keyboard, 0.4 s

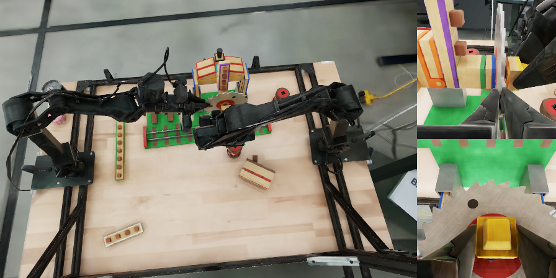R 46 715 370, -8 70 71, -99 1 -13, 31. L -19 700 391, 96 26 13, 13 0 -99, 3. Camera 890, -2 93 36, 100 2 0

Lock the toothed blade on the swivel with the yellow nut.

R> a2 r2 x31 L> x3
